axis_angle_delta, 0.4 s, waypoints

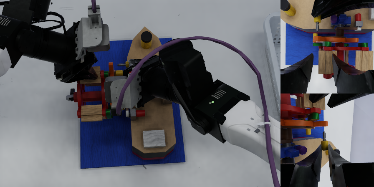R 344 21 164, 44 76 -48, 68 7 73, 12. L 334 101 176, 9 -77 -64, -99 -10 -3, 35. Camera 4 4 860, 37 0 -93, 2 -100 1

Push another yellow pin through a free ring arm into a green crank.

right position: 0.1 0.0 0.1; rotation: -0.52 0.79 -0.33 0.4; gripper: 0.0
left position: 0.2 0.1 -1.8; rotation: 0.38 0.91 -0.15 1.9; gripper: 3.5
